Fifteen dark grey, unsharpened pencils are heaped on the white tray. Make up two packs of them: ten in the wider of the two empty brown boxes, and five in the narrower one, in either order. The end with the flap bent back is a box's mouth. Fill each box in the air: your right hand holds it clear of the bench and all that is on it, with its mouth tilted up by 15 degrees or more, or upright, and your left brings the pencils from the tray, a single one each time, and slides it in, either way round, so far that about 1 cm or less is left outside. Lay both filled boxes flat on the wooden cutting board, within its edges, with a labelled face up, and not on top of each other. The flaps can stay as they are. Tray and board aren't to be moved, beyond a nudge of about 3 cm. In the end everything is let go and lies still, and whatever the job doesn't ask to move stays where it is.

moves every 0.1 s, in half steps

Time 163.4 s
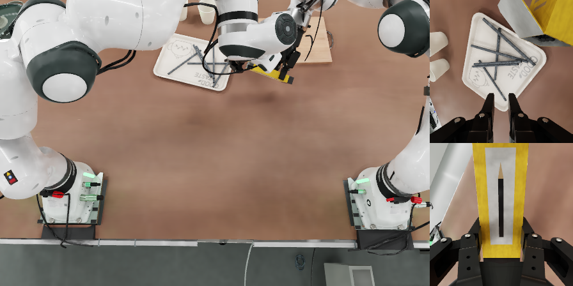C570 R555732397471549418456570557045e616627368 L510711406466585541512547413019e428612337

L488560510491452460500
L486558510489450460500
L488556510489450462500
L488558512487450462500
L488558514486450464500
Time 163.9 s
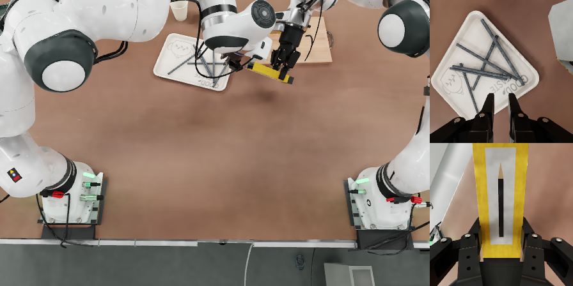C570 R555732397471549418456570557045e616627368 L508722410477593529544537418019e424611342

L488560514486448464500
L490562516484448464500
L492564518482448466500
L494568518480448468500
L498572522480448468500
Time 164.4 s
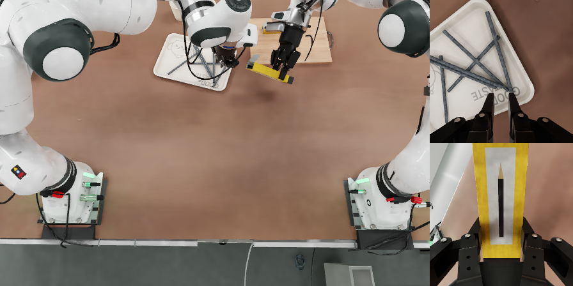C570 R555732397471549418456570557045e616627368 L505731414490598516571519432019e420612347

L502578520482452472500
L506580520482456474500
L510582514484464478500
L512580512486468482500
L514560506488476488500
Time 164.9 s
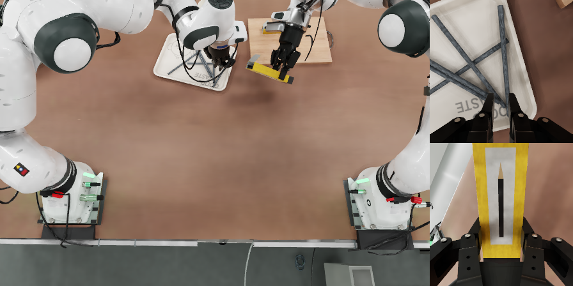C570 R555732397471549418456570557045e616627368 L503744418499600508583505445019e420616353

L516554502490482490500
L518548502492484492500
L520544504494486492500
L520544504494486494500
L518542506494488494500
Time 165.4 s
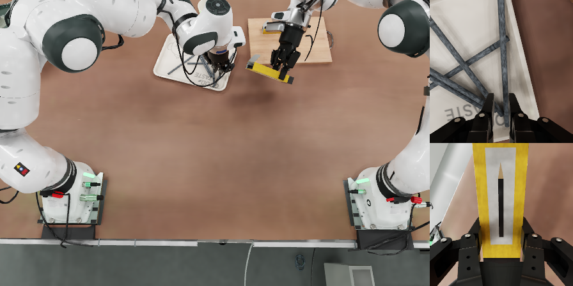C570 R555732397471549418456570557045e616627368 L503750417501600507585503447019e421619355

L518538508496488494500
L518534510496488494500
L516534512496488496500
L516534514496488496500
L516530514496488496500
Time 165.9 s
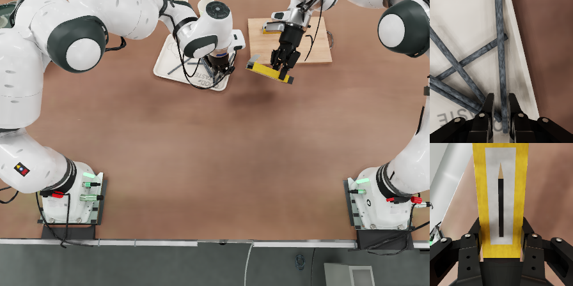C570 R555732397471549418456570557045e616627368 L503754417501600506585502447019e422621356

L516528514498488496500
L514524514498488496500
L514520514498488496500
L514518514498490496500
L514518514498490496500
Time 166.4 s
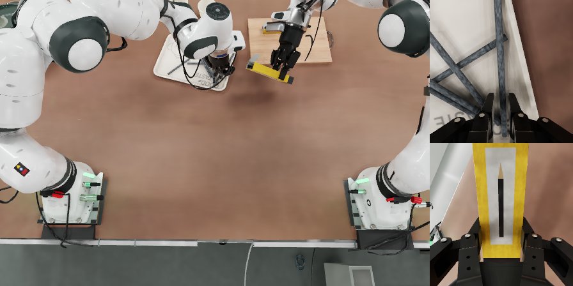C570 R555732397471549418456570557045e616627368 L504755417502600506585502448019e422622357

L512518514498490496500
L512516512498490498500
L510512508498494498500
L508506502
L504502498
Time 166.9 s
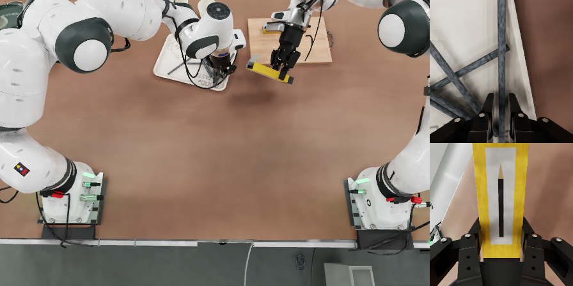C570 R555732397471549418456570557045e616627368 L505757419503600505587500451019e423625358

hold
L500502496
L500502496
L500502496
L500502496
L500502496
L500502496
L500502496
L500502496
L500502496498500500481
L500502496498500500481
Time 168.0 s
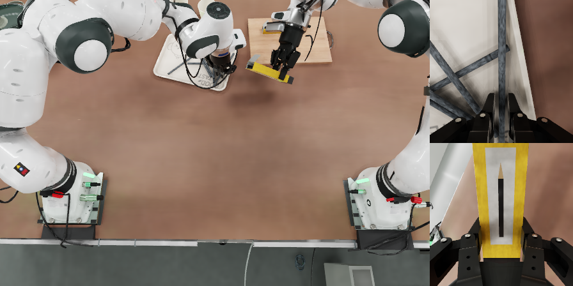C570 R555732397471549418456570557045e616627368 L505757419503600505588500452012e423625358

L500502496498500500482
L498496496500502500493
L498496496500502500493
L498496496500502500493
L498490496
L498484496
L498464494500504502493
L498444494502506504493
L494418490506512510493
L486396486510518516493
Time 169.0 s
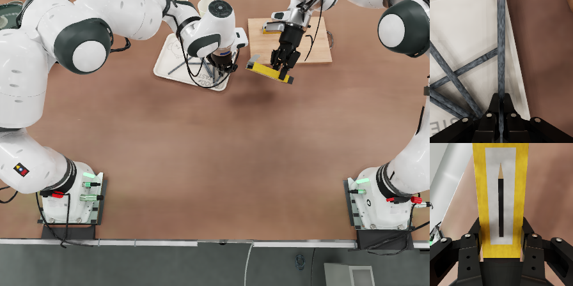C570 R555732397471549418456570557045e616627368 L507753418502600506587501450007e423623356

L478390482516528526493
L470392482522536534493
L462400485525540538493
L460408487527540540493
L458414491525540542493
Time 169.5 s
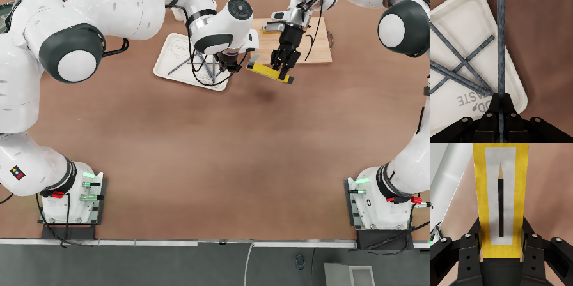C570 R555732397471549418456570557045e616627368 L507738412487598517573521435007e424616348

L456416495525540542493
L458416499523542542493
L460414503521542542493
L462410503519542542493
L466406504517544542493
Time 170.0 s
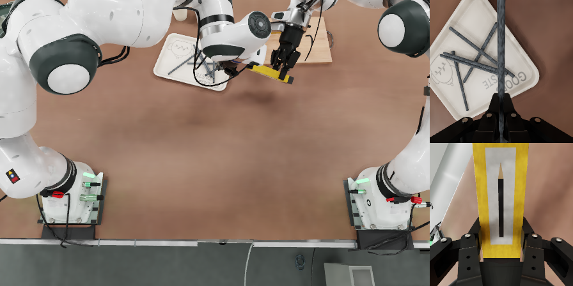C570 R555732397471549418456570557045e616627368 L504727407471591530548541423007e426612340

L468404504513544540493
L468400502509546540493
L468398502505546540493
L468396500503546538493
L470396498501546538493
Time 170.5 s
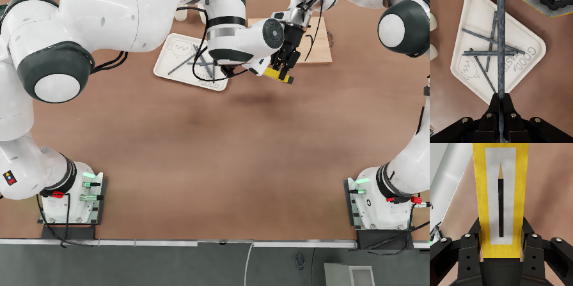C570 R555732397471549418456570557045e616627368 L501714403462584539516547413007e425608335

L470396496499546540493
L476398496499544540493
L482400498501542538493
L492414502502536532493
L502426506504530528493
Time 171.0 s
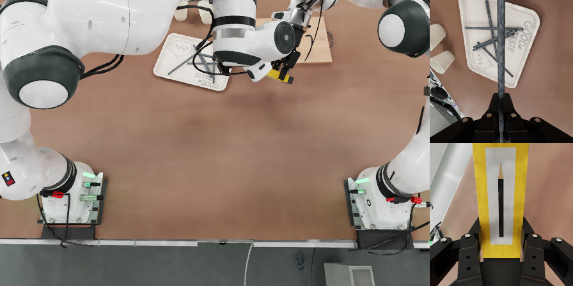C570 R555732397471549418456570557045e616627368 L501702399456578544484542410007e424606331

L504442514506520520493
L506456520506514516493
L504466524508510512493
L500474528508506510493
L498476528508504508493
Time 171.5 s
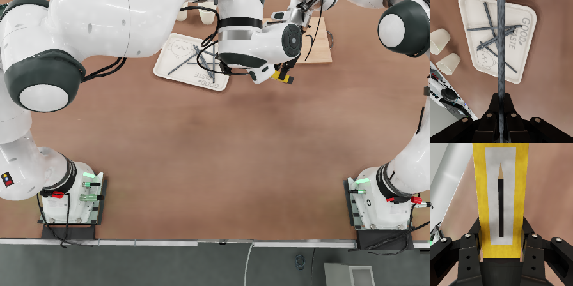C570 R555732397471549418456570557045e616627368 L503699397456577546477540411007e425606330

L496476528508504508493
L494474526508504508493
L492472526508504508493
L492472524508504508493
L494478520508504506493
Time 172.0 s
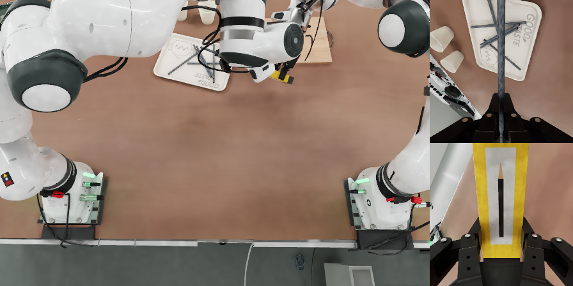C570 R555732397471549418456570557045e616627368 L502697399454575548475541412007e426607330

L498488514
L498496508
L498500506
L498502504
hold
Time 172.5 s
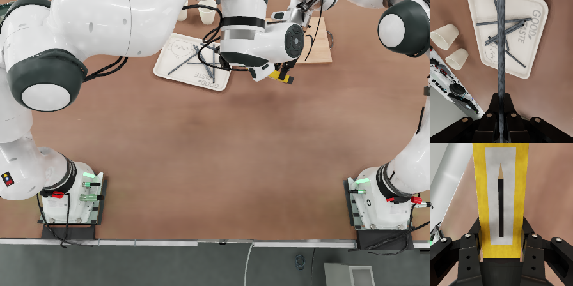C570 R555732397471549418456570557045e616627368 L502695401454573550474543413007e426607331

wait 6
L502502500
L506506500
L512512502
L518516502500500498493
L524520502
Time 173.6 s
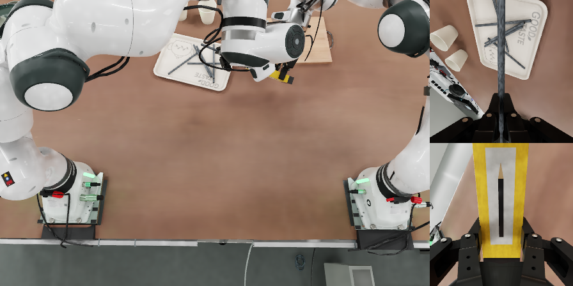C570 R555732397471549418456570557045e616627368 L503697401454573550474542413007e427608331

L528520500
L532520500
L534518500
L532516498
L530514496
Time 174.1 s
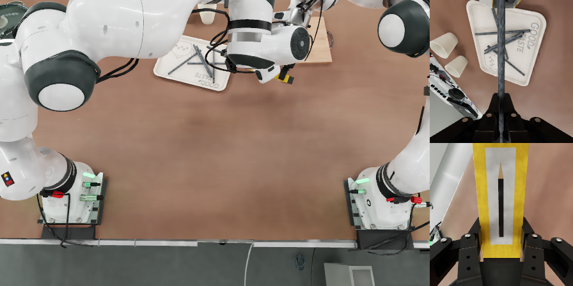C570 R555732397471549418456570557045e616627368 L508700401455574549474542413007e430612333

L530514496
L532514498
L538518497
L544522499
L552526499
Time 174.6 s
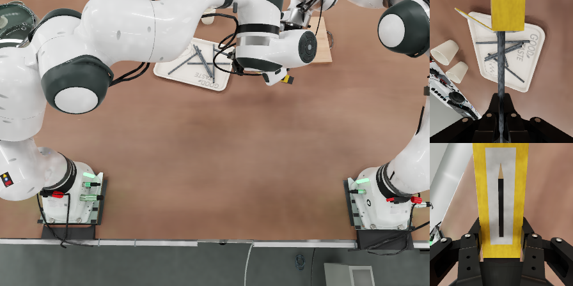C570 R555732397471549418456570557045e616627368 L513704401455575549474542413007e435617334

L556528499
L554528499
L552526499
L544520497
L538514497
